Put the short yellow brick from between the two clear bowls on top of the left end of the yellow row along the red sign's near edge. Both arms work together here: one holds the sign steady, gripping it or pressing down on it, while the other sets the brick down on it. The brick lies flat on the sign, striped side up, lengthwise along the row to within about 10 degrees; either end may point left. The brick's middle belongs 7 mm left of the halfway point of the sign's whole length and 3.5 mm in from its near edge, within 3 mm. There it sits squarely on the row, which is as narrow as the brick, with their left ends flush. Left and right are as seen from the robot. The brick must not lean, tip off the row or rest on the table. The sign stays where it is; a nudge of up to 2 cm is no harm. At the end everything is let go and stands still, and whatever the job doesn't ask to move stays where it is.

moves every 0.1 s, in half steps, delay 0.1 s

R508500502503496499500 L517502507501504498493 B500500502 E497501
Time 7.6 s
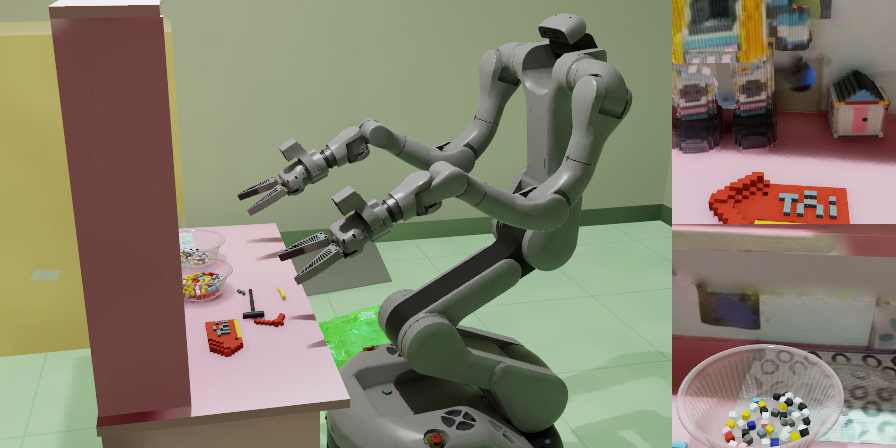C520 R438671746414543471469501595118e591652786 L474670635414541471468499595118e627652675 E500533

R515502505506490496500 L532506512499508497493
R527506507510484495489 L553512519499514496478
R533508509513482494489 L566518523501518492482
R536510512515480492495 L573520521499520491493
R522506509510488495500 L545514510499512496500
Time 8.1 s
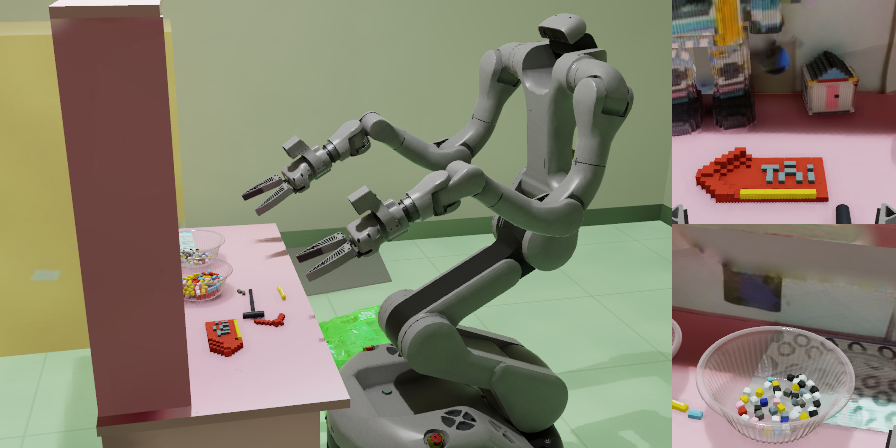C520 R443672747420548465458496591107e589653793 L484671640412544481478500598092e636654671 E500533

R519504512508488496492 L545514510499510496483
R530504505510482495492 L558514523500516494483
R534506513515480492500 L572518525499518491492
R522504509510488495500 L548514513500512494500
R517498512509488497491 L548514515499512496482
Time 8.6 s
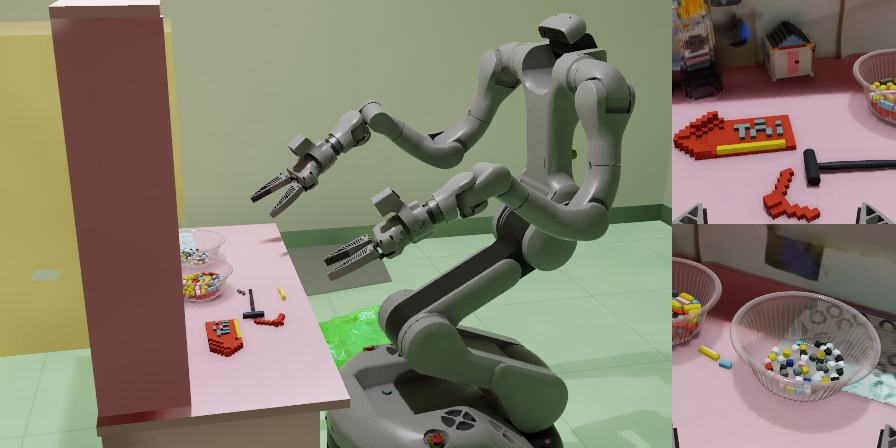C520 R450673749427556459446490583099e585652804 L497674645413548491491501600074e649654665 E500533

R530504505511482493491 L560514522500516494482
R533502515513480494500 L572518525499520491491
R521500513509488497500 L551514517498514493500
R521502513510488495492 L551516519498514493482
R532504506513482494492 L562514524500516494482
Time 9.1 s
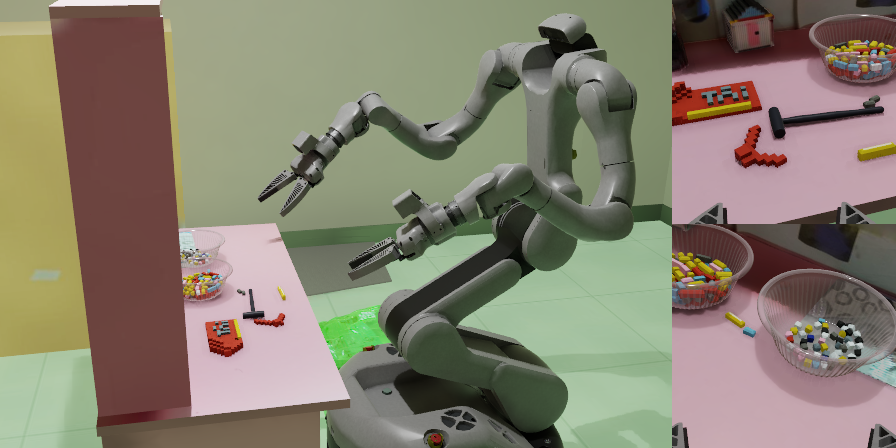C520 R457674751436562455435486574088e581649814 L510677650415552502504502600049e661651659 E500533

R531502514514480494500 L572516525500518494492
R521500513510486495500 L552514521499514496500
R520500515510486495491 L550516520500514494482
R530502510513482494491 L561512526500518494482
R529500514513482494500 L571514527498520493492
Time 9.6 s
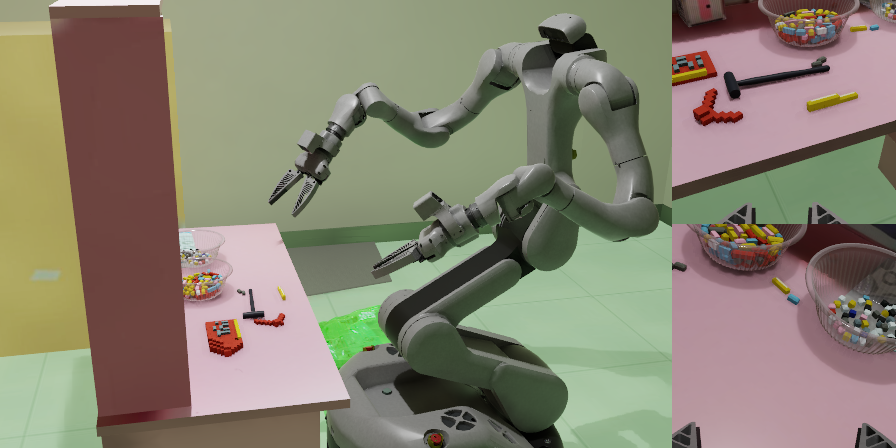C520 R465676753447570453423483562075e576644825 L524680655418556514517501598020e673646655 E500533

R517496512509488497500 L552514521499514496500
R523500514512484495492e482464543 L551514523500514494485
R539502510515476492492 L560514528500518494484e546462481
R523494520512482495500 L552512521500516494500e539466483
R525494519514480496491 L534512513499510496500
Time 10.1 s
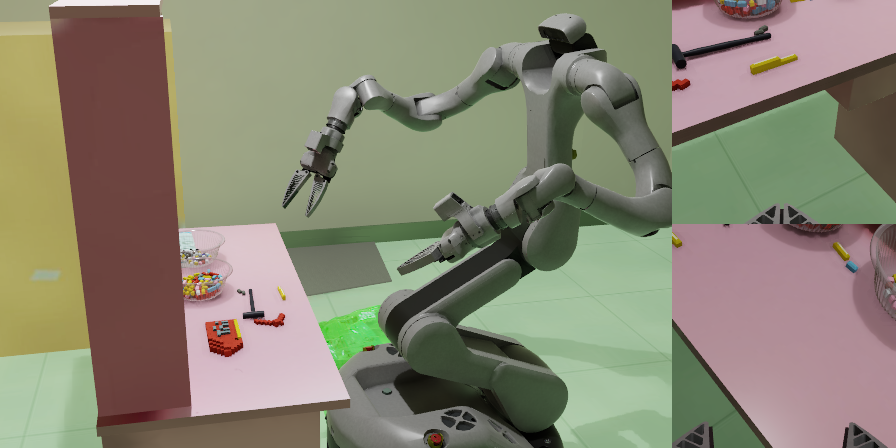C520 R473678755459578453413483546065e571635834 L538683661424560525531500595000e684639652 E500533

R545504517518470491491 L520506509499506497500
R545496523520468492487 L513502504
R540492526521470492492 L506500502
R539492523521470492488
R537488522521468494492
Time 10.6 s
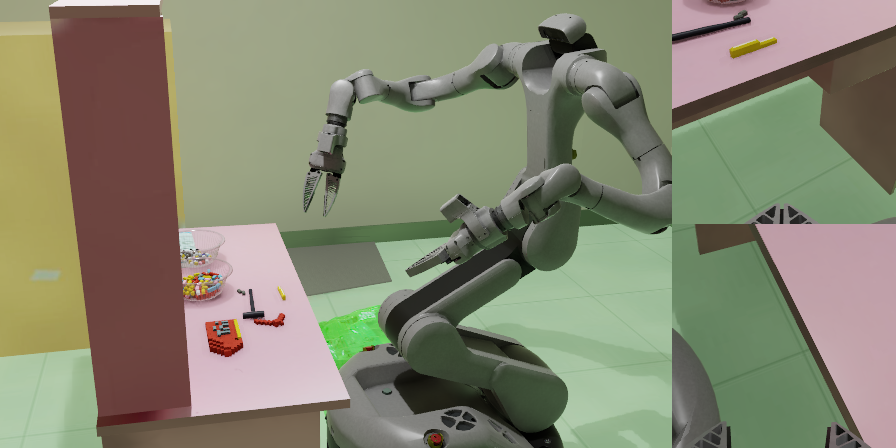C520 R487681759480589459403487519046e566623842 L542684662426561527534499594000e687637651 E500533

R536488520519470494477e474440515
R531490516516474495481e475444511
R509478511509484499492
R510484507507486498500
R516496509509486497500
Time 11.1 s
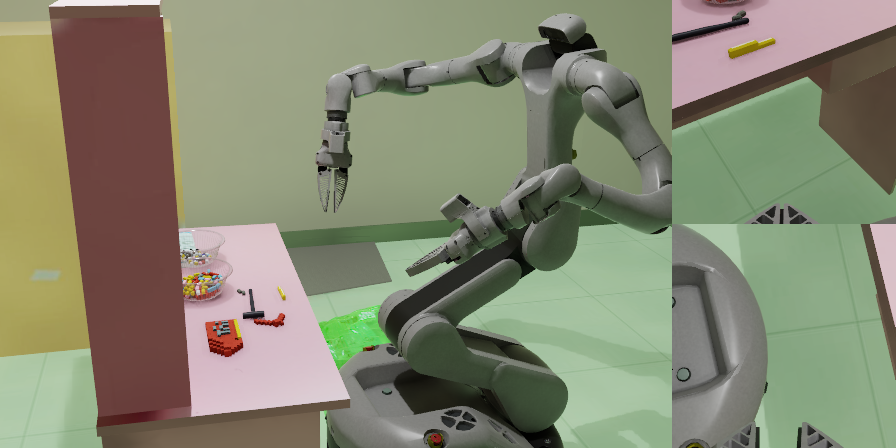C520 R497681763494595469400492495019e561612844 L542684662426561528535499594000e687637651 E500533

R515496507509486497500e487468502
R511496504507488498500e488464505
R496482501503492503500
R497488501502496501500
R508498502503494499500
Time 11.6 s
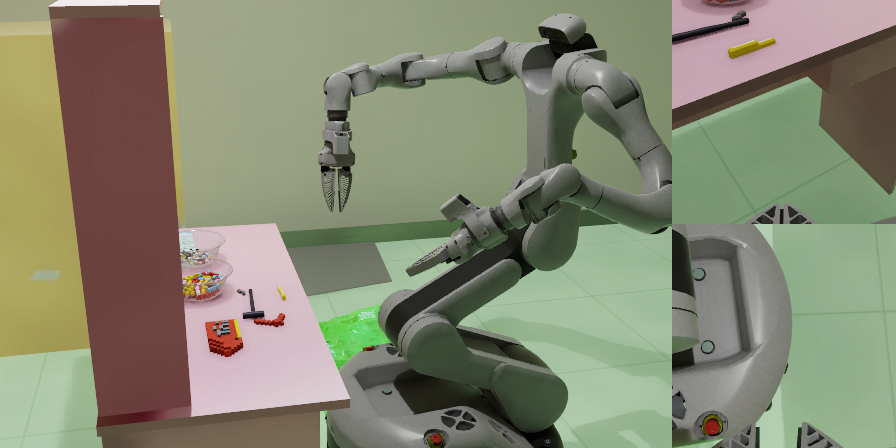C520 R501681764500597476401496485019e559607844 L542684662426561528535499594000e687637651 E500533

R510500503504492499500e492472504
R511500504505492497500e491466503
R492480498
R492488498
hold
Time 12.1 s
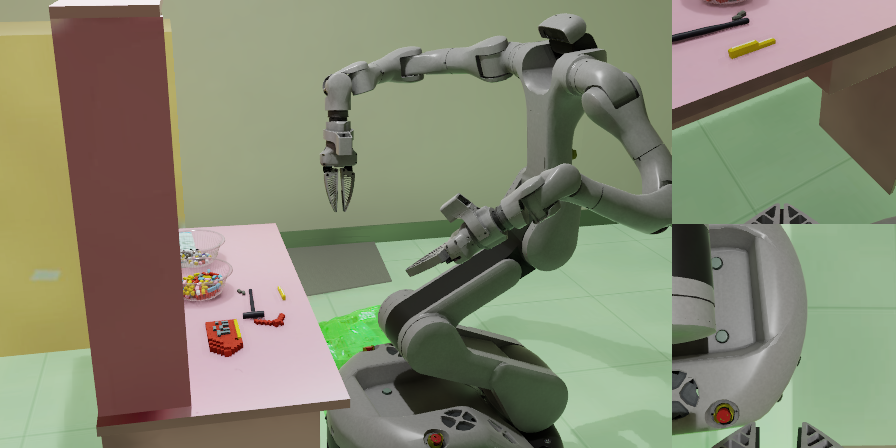C520 R503681765502598479402498481019e557603844 L542684662426561528535500594000e686637651 E500533

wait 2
B505502499
B509503499
B514504499
B518506500
B520507500
B521508500
B521508499
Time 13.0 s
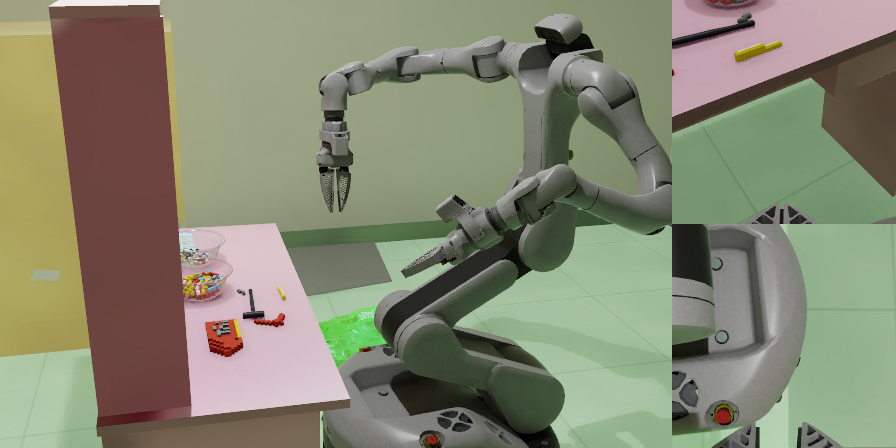C520 R500681763502598478402498480019e554603842 L539684661426561528535500594000e683637649 E500533

B521508499
B521508499
B521508500
B521508500
B521508499
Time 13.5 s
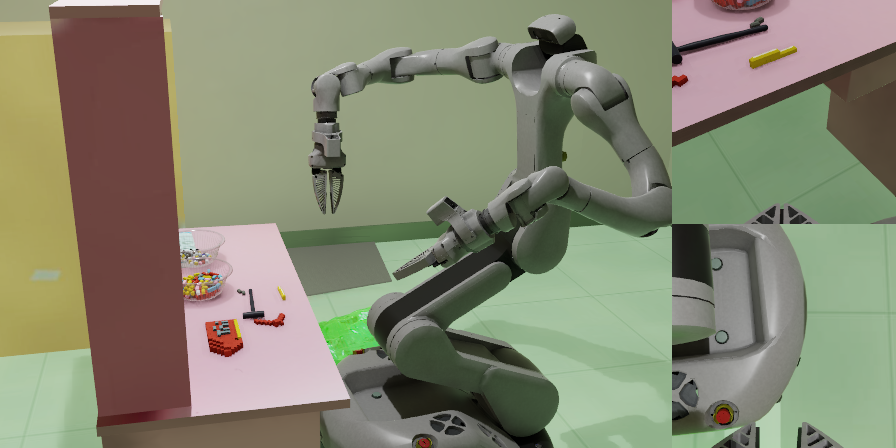C520 R495681760502598478402498480019e549603839 L534684657426561528535500594000e678637646 E500533

B521509499
B521509499
B522509499
B522508499
B522508499
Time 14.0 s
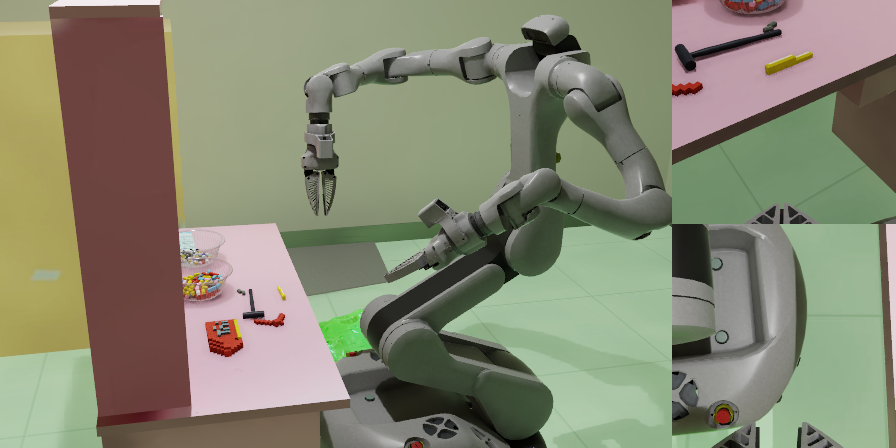C520 R490681756502598478402498481019e544603835 L529684653426561528535500594000e673637642 E500533

B521508499
B521508499
B521508499
B521508499
B521508499
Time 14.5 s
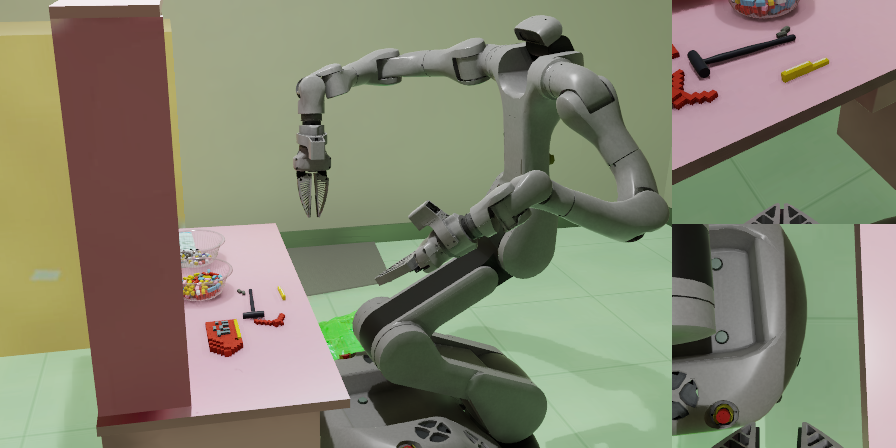C520 R485681753502598478402498481019e539603832 L523684650426561528535500594000e668637638 E500533

B521508499
B521509499
B521509499
B521509499
B522508499
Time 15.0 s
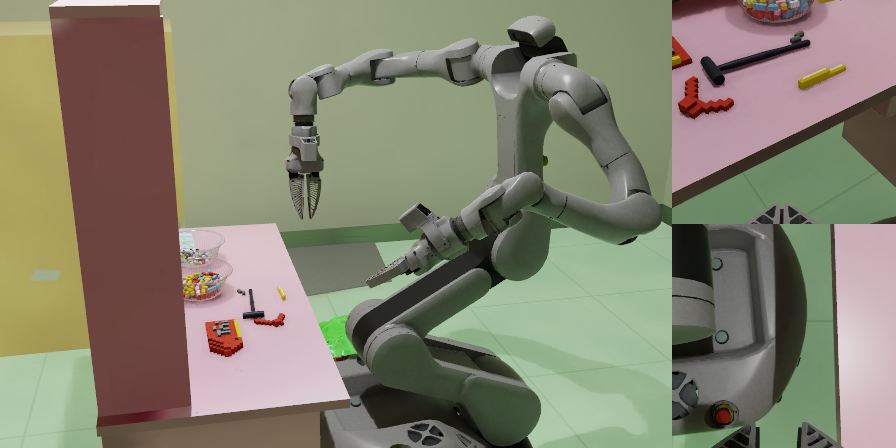C520 R480681749502598478402498481019e534603828 L518684646426561528535500594000e662637634 E500533

B522508499
B522508499
B521508499
B521508499
B521508499
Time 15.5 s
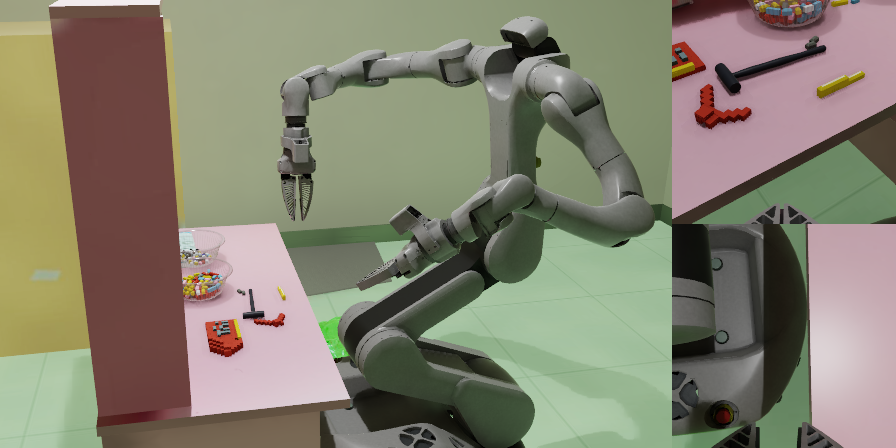C520 R474681746502598478402498481019e529603825 L513684643426561528535500594000e657637631 E500533

B521508499
B521508499
B521509499
B521509499
B521509499
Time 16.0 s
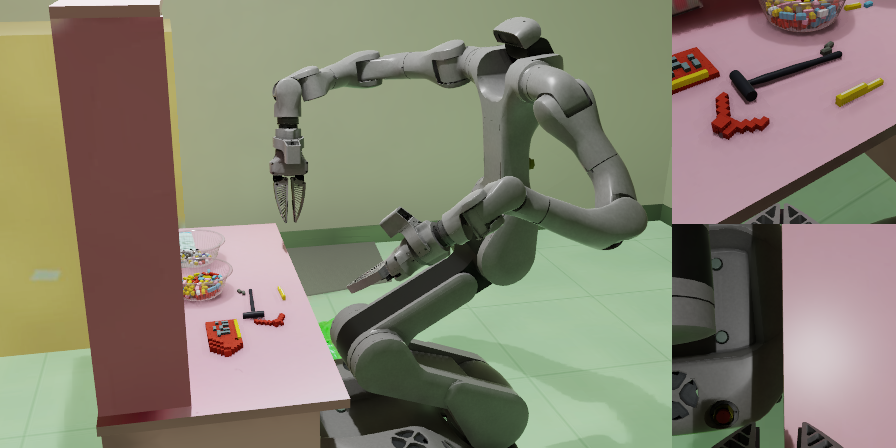C520 R469681742502598478402498481019e524603821 L507684639426561528535500594000e652637627 E500533

B521508499
B521508499
B521508499
B521508499
B521508499
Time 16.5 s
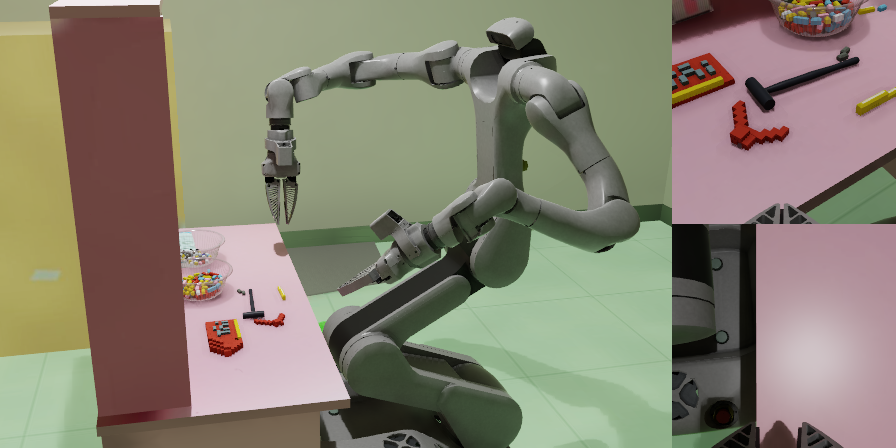C520 R464681739502598478402498481019e519603817 L502684636426561528535500594000e647637623 E500533

B522508499
B522508499
B522508499
B521509499
B521509499
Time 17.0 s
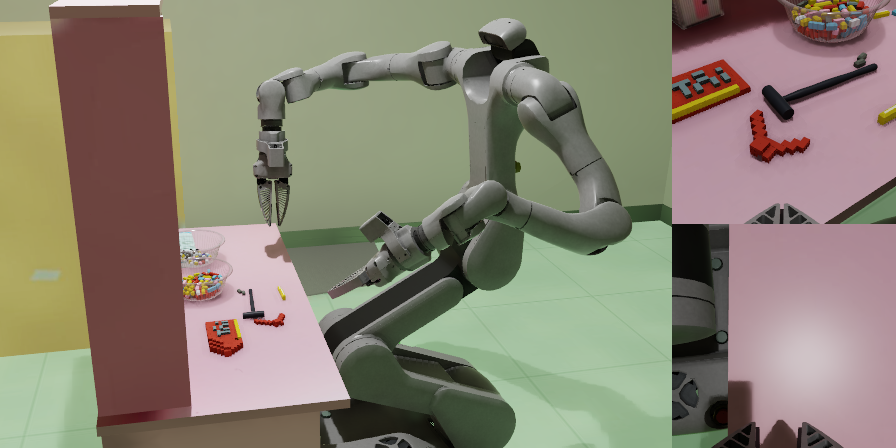C520 R459681736502598478402498481019e514603814 L497684632426561528536500593000e641637619 E500533

B521509499
B521508499
B521508499
B521508499
B521508499
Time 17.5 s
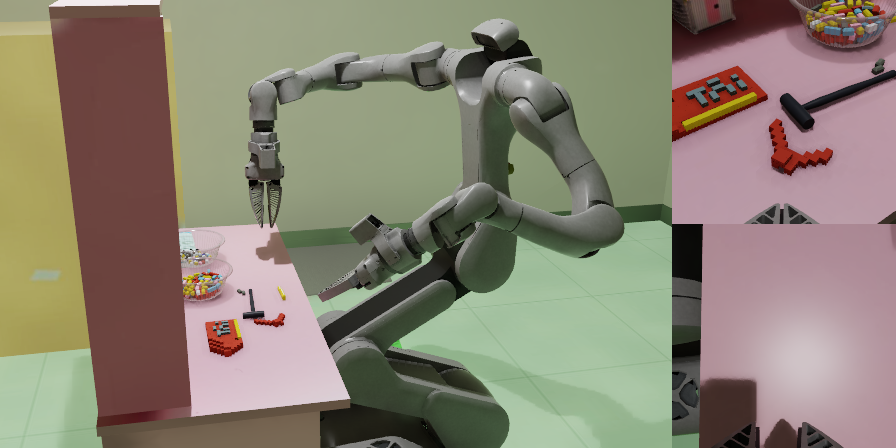C520 R454681732502598478402498482019e509603810 L491684629426561528536500593000e636637616 E500533

B521508499
B521508499
B521508499
B521508499
B521509499
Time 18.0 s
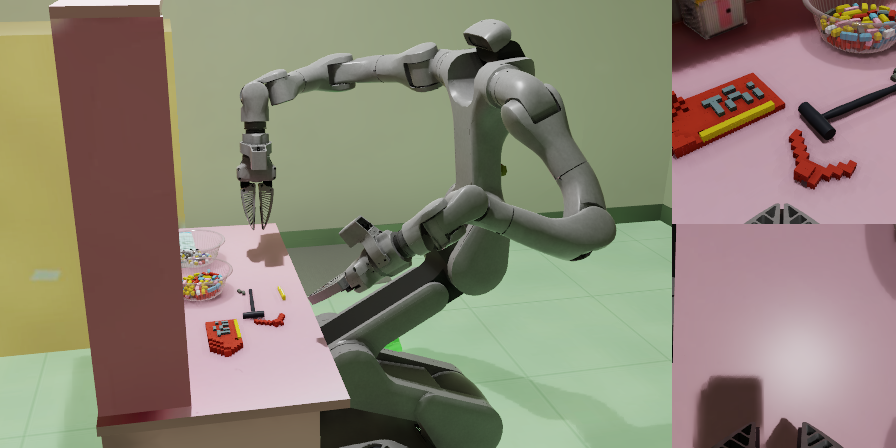C520 R449681729502598478402498482019e504603807 L486684625426561529536500593000e631637612 E500533

B521509499
B521509499
B522508499
B522508499
B522508499
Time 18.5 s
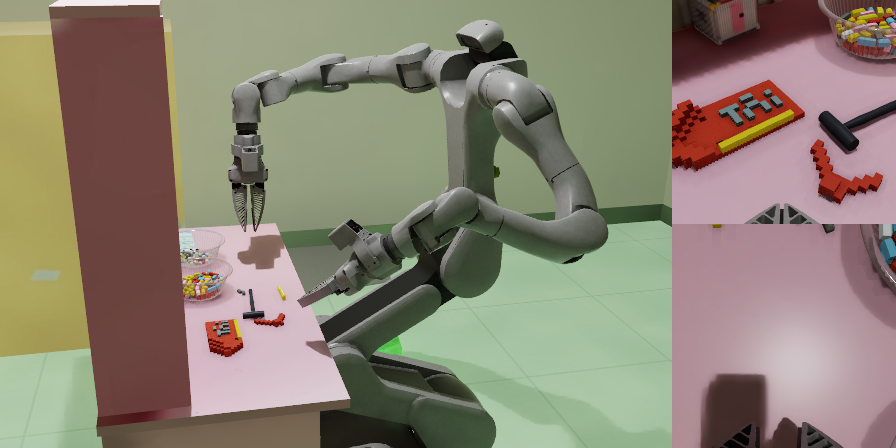C520 R444681725502598478402498482019e499603803 L481684622426561529536500593000e625637608 E500533

B521508499
B521508499
B521508499
B521508499
B521508499
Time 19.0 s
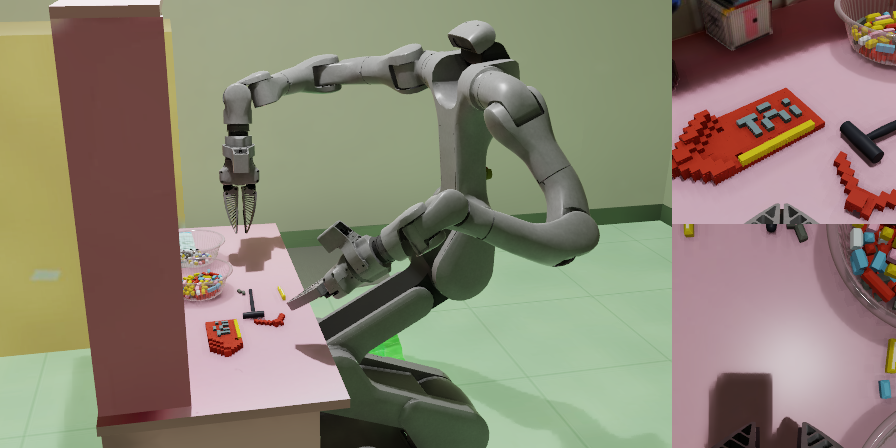C520 R438681722502598478402498482019e494603800 L475684618426561529536500593000e620637605 E500533

B521509499
B521509499
B521509499
B521508499
B521508499
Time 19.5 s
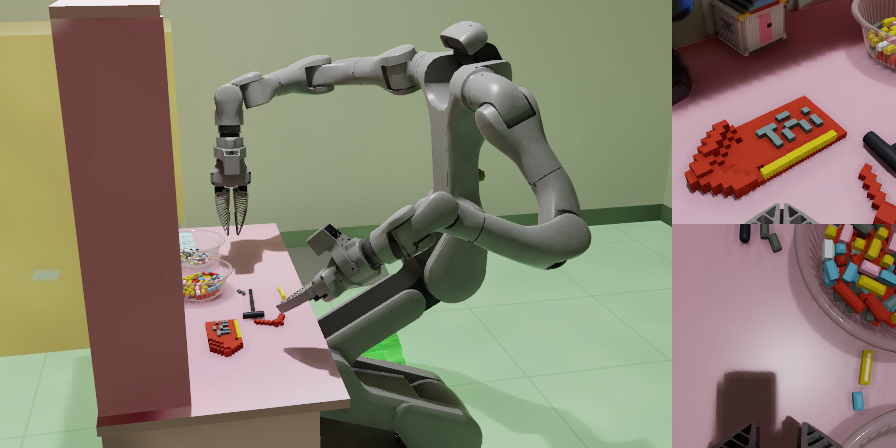C520 R433681718502598478402498482019e489603796 L470684615427561529536500593000e614637601 E500533

B521508499
B521508499
B521508499
B522508499
B522508499
